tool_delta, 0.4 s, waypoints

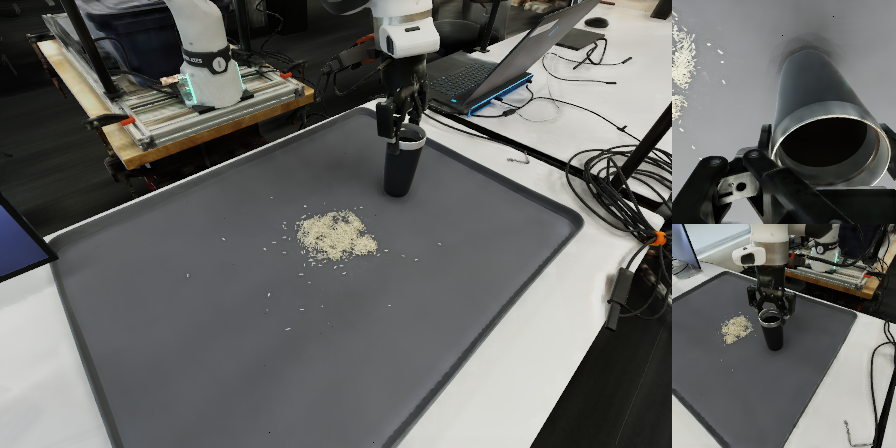R 138 343 552, 16 98 -12, 62 0 79, 74. Camera 463, 1 72 69, 100 -2 0

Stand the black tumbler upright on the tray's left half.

R494499502501500501460
